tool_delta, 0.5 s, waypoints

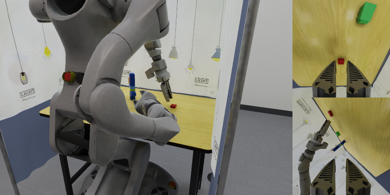R -38 383 951, -29 13 95, -59 76 -29, 44. L 140 472 1157, 32 94 -14, 41 0 91, 46. Camera 529, 0 38 93, 100 0 0

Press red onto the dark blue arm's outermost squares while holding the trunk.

R503474476512495526501 L501499502500500500501
